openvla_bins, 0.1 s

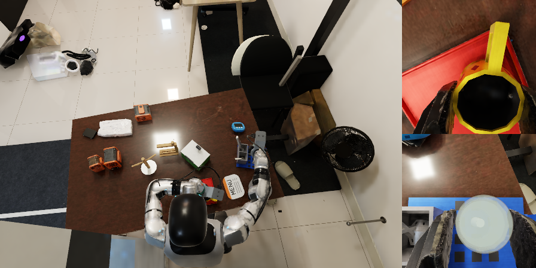R 296 71 1149, 13 -26 96, 98 17 -8, 45. L 27 317 1083, 31 53 79, -35 83 -42, 53. Camera 1135, -1 -46 -89

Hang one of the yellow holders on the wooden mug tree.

128 128 128 128 128 128 108 128 128 128 128 129 128 137
